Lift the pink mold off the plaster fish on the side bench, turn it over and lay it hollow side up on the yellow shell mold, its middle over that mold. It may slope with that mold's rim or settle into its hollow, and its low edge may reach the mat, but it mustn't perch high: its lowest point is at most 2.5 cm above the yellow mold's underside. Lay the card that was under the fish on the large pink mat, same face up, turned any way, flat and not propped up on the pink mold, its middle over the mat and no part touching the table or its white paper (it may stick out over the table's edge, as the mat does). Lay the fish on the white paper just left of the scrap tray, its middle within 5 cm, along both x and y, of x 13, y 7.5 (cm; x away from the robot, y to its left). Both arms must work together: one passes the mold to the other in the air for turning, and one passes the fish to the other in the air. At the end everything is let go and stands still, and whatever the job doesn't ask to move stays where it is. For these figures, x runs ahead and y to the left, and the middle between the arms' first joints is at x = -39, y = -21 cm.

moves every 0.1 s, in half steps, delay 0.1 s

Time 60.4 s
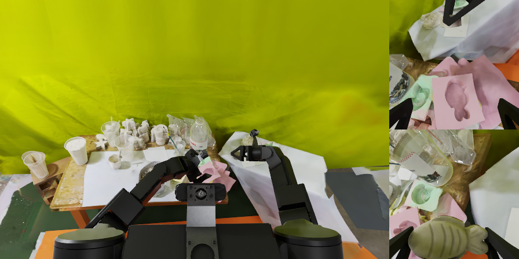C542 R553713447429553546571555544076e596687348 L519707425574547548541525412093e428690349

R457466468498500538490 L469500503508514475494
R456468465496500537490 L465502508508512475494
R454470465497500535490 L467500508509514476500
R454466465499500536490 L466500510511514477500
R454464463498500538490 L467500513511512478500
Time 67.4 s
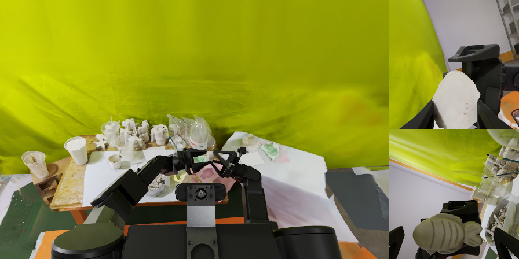C542 R527692425412480543494594533098e571709326 L520691423596473506515534407042e431678362

R562516529483516489493 L418524502484486524490
R537510515488510491495 L440516500490492515490
R534502511492510493493 L446510500492492514490
R541508516489514489493 L444514502488490521490
R536504512493512491500 L447508499490492513490
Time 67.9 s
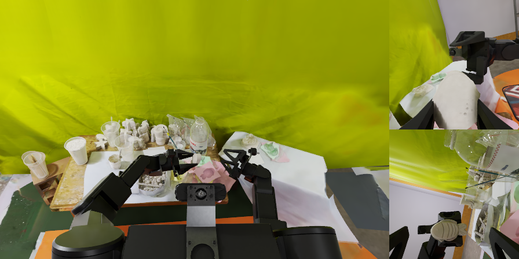C542 R536697430416491554502598520086e576708326 L507696424598492516517527405042e420678356

R541504512491512490494 L435518502489490517490
R542512514485514490494 L435522500484488524490
R535506509491510490500 L449512499492492516490
R539504511493510491494 L437512501492490516490
R544510515487514490494 L435520500485488522490
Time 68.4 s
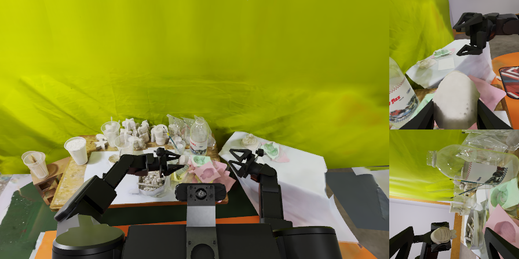C542 R544700434421503562510599508076e579707326 L494701424596512524521520404042e410677351

R536504512491512490500 L447512499490492515490
R539500511493512491493 L437516501489490517490
R541506516489514489493 L435522500485490522490
R535504514493510491500 L446512500492492516490
R539498515493510491494 L438516506491490518490
